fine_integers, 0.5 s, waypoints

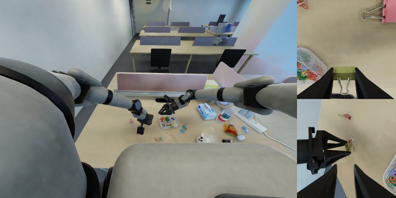R 449 -31 154, -11 83 -55, 31 -50 -81, 24. L 412 62 85, 17 -21 -96, 34 93 -14, 31. Base. Camera 63 60 690, 71 0 -71, 0 -100 0
44945,-3113,15387,-21144,-4050,-609,2436,41235,6241,8511,4871,28884,-2636,3092,0,0,0

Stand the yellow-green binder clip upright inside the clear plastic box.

44112,-516,14999,-20413,-3355,-345,2610,41095,6256,9410,7556,27704,-2903,2579,-1,0,-7
